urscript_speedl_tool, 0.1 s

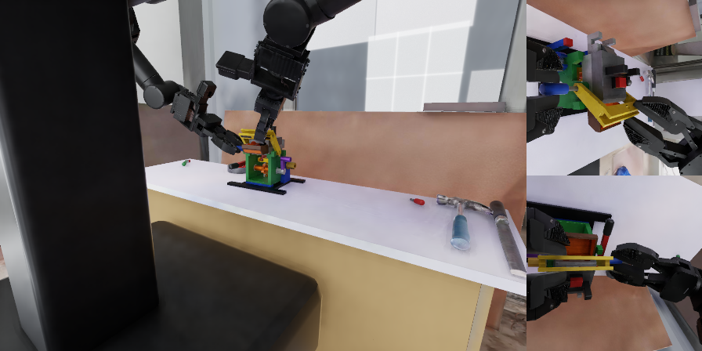R 1 68 736, -14 62 77, 37 -69 63, 21. L -76 127 836, 76 50 -41, -51 7 -86, 16. Camera 231, 0 25 97, 100 0 0

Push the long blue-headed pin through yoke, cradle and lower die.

speedl(in_tool([0.000, 0.000, 0.000, 0.00, 0.00, 0.00]), a=5) # right
rq_move(255) # right
speedl(in_tool([0.015, -0.001, 0.026, 0.00, 0.00, 0.00]), a=5) # left
rq_move(255) # left
